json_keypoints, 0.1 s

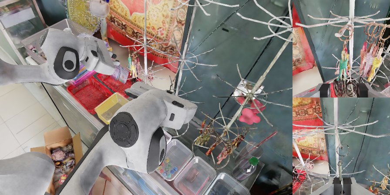R 496 214 398, 84 19 -50, 23 -97 1, 2. L 542 537 328, 73 -35 -59, -43 -90 0, 33. Camera 147 -3 888, 46 42 -78, 68 -74 0
{"right": {"points": [395.1, 190.7, 458.6, 493.7, 224.3, 398.0, 498.6, 203.1, 398.1]}, "left": {"points": [454.3, 579.2, 397.8, 530.5, 513.2, 327.5, 553.5, 561.0, 327.6]}}

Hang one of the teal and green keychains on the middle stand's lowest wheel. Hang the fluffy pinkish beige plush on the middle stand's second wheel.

{"right": {"points": [395.3, 190.4, 458.9, 494.4, 223.3, 399.0, 498.9, 203.8, 399.1]}, "left": {"points": [456.1, 578.5, 396.8, 531.7, 511.7, 326.3, 555.6, 561.1, 326.5]}}
